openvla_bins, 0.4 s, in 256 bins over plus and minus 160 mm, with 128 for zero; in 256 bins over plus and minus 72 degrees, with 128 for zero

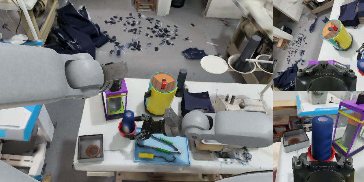R -38 158 874, -84 12 53, 28 -74 61, 78. L -50 -50 742, 25 -7 97, 22 97 1, 0. Camera 854, 8 -63 -78

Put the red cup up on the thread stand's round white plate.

199 85 105 124 149 154 95 67 123 105 129 141 86 0
